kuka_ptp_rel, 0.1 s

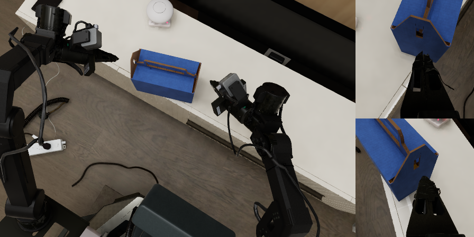R joints 34 135 -141 21 22 -33, 522 75 172, 33 85 -41, 94 -35 1, 0. L joints 25 100 -79 18 -63 61, 442 350 171, 47 -67 -58, -82 -57 -1, 0. Camera 277 43 869, 15 9 -98, 51 -86 0

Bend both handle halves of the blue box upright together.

R: PTP_REL {A1 0.18, A2 -0.18, A3 0.80, A4 -0.71, A5 -0.22, A6 0.10}
L: PTP_REL {A1 -0.48, A2 0.00, A3 0.52, A4 -1.12, A5 0.35, A6 -0.60}
